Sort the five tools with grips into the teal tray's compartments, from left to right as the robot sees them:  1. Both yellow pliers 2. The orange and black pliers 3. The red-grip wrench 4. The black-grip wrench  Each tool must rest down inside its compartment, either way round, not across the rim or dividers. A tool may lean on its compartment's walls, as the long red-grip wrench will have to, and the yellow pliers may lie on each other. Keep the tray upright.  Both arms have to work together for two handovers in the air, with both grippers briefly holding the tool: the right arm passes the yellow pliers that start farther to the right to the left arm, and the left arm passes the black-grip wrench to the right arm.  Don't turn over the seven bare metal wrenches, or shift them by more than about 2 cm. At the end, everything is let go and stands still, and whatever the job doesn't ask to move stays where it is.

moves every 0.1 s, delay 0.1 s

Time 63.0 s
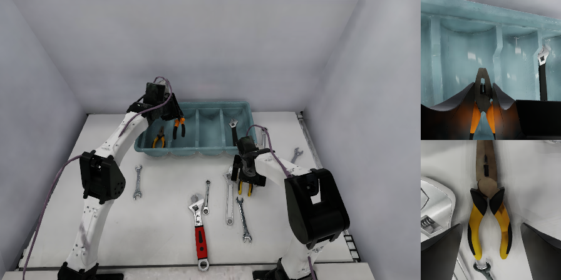C551 R537697351509593535597499477078 L466665418531559575591458496024

R503502498 L513532502506500512490
R503502498 L511524502505500510490
R503502498 L515525502507500511490
R503502498 L515529504508500512490
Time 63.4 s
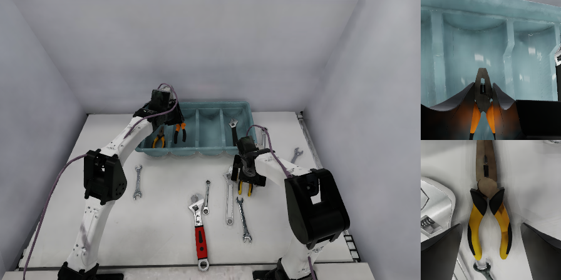C551 R537697351509593535597499477078 L467673418526559576594465494024

R503502498 L509538504507499512490
R503502498 L505542501505499512490
R503502498 L502537501503499509490
R503502498 L500533501502499507490
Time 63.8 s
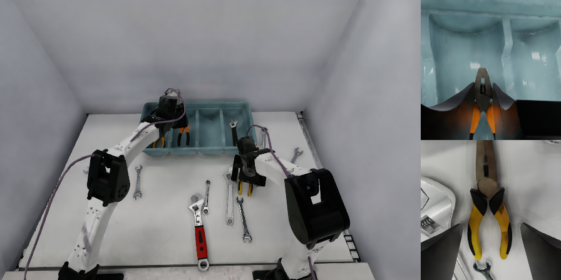C551 R537697351509593535597499477078 L470678419523555580596474491024

R503502498 L500530501500499505490
R503502498 L501530499499499504490
R503502498499500498460 L502530498498499503514
R503502498499500498460 L501529496497499503513
